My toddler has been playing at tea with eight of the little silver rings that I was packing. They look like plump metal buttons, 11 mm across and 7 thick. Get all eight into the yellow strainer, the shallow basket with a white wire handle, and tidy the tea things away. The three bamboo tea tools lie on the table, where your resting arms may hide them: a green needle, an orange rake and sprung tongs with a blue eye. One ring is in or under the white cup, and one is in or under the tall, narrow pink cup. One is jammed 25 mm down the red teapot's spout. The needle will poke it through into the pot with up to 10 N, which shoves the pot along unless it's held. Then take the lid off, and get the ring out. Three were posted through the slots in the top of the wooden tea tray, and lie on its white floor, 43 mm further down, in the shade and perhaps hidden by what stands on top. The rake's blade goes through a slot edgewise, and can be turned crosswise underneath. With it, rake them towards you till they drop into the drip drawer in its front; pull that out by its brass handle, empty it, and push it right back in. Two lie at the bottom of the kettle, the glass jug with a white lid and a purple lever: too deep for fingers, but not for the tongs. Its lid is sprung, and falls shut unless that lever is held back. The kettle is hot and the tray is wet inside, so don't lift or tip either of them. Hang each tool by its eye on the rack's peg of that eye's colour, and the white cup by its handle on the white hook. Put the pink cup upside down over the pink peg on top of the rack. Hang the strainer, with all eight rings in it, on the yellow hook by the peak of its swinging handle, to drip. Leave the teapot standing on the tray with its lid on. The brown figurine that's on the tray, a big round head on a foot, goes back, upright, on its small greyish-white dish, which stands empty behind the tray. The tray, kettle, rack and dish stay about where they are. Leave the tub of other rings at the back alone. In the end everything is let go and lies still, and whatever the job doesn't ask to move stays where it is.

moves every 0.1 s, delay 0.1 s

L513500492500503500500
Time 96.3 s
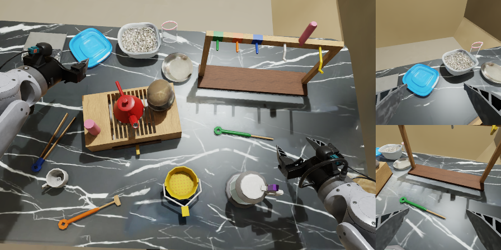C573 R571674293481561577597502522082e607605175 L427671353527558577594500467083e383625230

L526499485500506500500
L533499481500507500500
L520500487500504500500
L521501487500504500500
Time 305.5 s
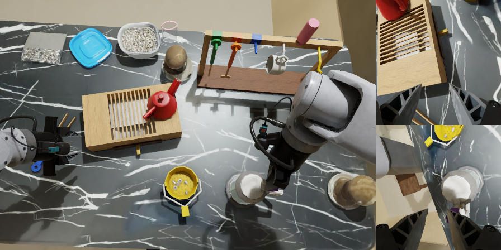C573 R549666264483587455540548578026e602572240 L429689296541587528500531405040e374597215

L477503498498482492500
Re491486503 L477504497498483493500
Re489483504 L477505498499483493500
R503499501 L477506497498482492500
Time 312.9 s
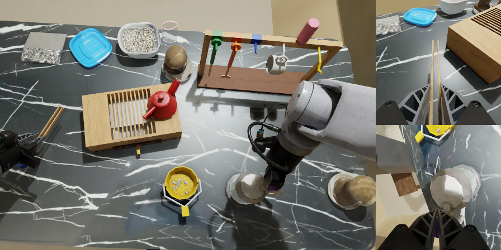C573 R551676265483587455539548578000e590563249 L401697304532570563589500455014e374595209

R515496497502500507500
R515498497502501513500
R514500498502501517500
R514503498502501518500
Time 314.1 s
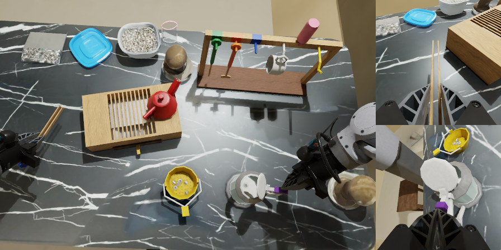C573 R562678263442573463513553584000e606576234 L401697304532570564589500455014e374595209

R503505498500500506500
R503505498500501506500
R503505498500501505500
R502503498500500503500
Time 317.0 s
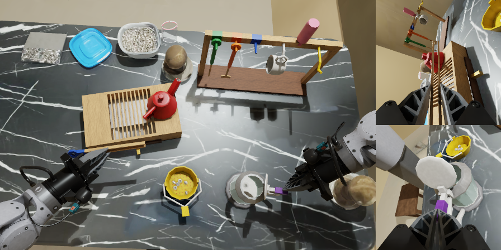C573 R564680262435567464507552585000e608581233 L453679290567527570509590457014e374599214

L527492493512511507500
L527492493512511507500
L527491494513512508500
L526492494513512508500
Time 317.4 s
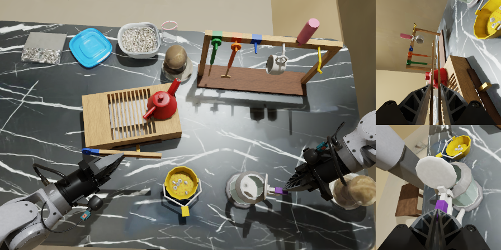C573 R564680262435567464507552585000e608581233 L464676287575522562492596475014e375601217

L526491494512512507500
L527492494512512508500
L527491495513511508500
L527491494513511507500
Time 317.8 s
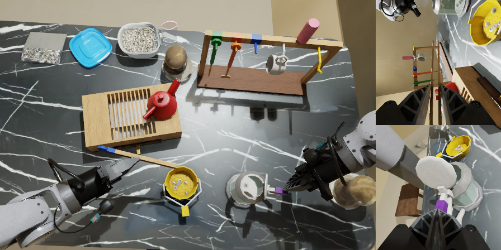C573 R564680262435567464507552585000e608581233 L474673284583521552477597497014e375602221

L527491493512512507500
L526491493512512508500
L526490494513512508500
L527490494513512507500
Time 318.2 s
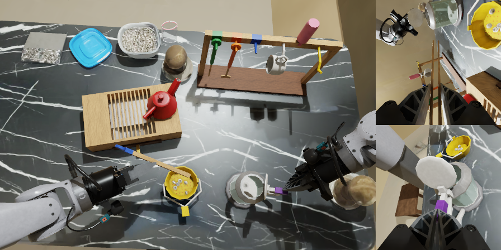C573 R564680262435567464507552585000e608581233 L484670280588522542467593520014e376604225

L527490494513512507500
L527490494513512508500e503508509
L527490493513512508500e503508510
L527491492512512507500
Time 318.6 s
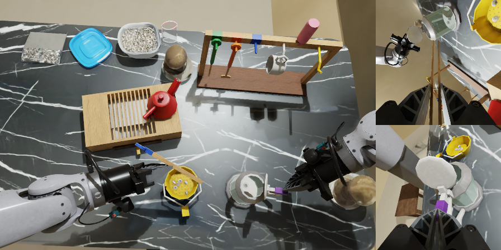C573 R564680262435567464507552585000e608581233 L493667278591525532463583541014e377605228

L527492492512512507500
L527490493513512508500
L527491492513512508500
L528490492513513507500
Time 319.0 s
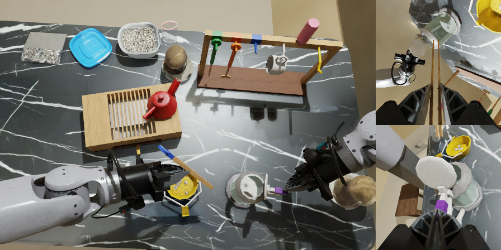C573 R564680262435567464507552585000e608581233 L505664274592532521462567564014e380608236

L528491492512513508500
L527490493513512508500
L527489492513512508500
L527490491513513508500
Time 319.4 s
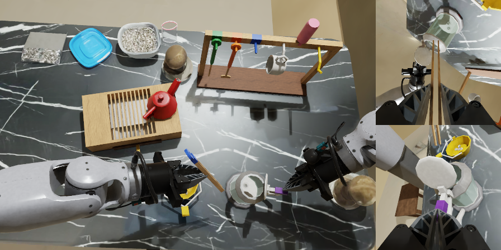C573 R564680262435567464507552585000e608581233 L515661271591540512468549581014e385609245

L528490492513513507500
L527491492513513508500
L527491492513513508500
L527490494513512508500
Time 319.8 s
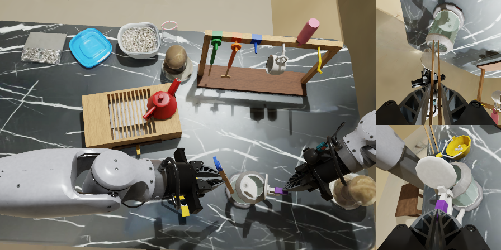C573 R564680262435567464507552585000e608581233 L525658268587549504479529593014e393608257

L526492494513512508500
L526491494514512508500e531494528
L526492494514512508500e534493527
L528491493513513508500
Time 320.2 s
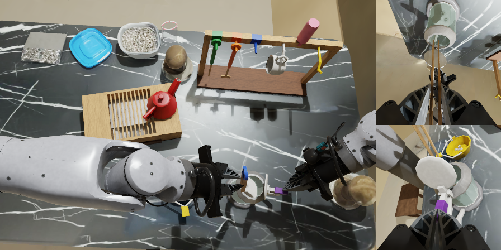C573 R564680262435567464507552585000e608581233 L535655265581558501493508599014e405605268

L525493495512511508500
L523494496511510507500
L516500496507507505500
L510504498504504503500
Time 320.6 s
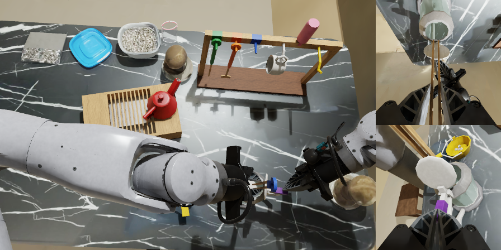C573 R564680262435567464507552585000e608581233 L544652262575566499508492599014e418600276

L505516501502502502505
L503525502501501501505
L501534501
L501538501
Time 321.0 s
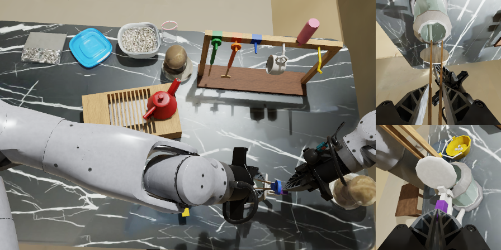C573 R564680262435567464507552585000e608581233 L546659263574567500511488599019e422601278

L500527500
L500525499
L501526501
L500528500
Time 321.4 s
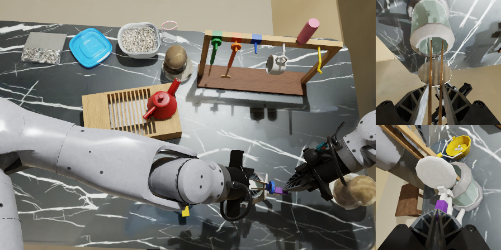C573 R564680262435567464507552585000e608581233 L547668264575567500511488599019e424605278

L500516499
L500513499
L501514500
L500515500
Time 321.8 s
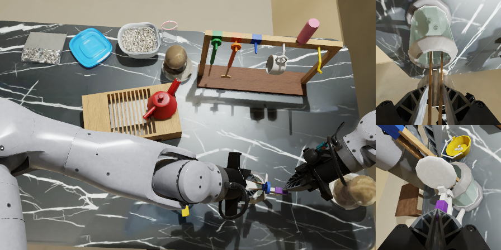C573 R564680262435567464507552585000e608581233 L547676264574567500511488599019e425609278

L500512499
L500510499
L500510499
L500510500
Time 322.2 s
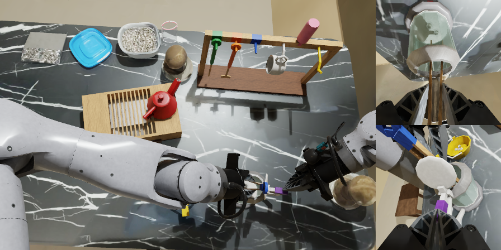C573 R564680262435567464507552585000e608581233 L547680265574567499511489599019e426611278

L500510500
L500508499
L500505498
L500503498
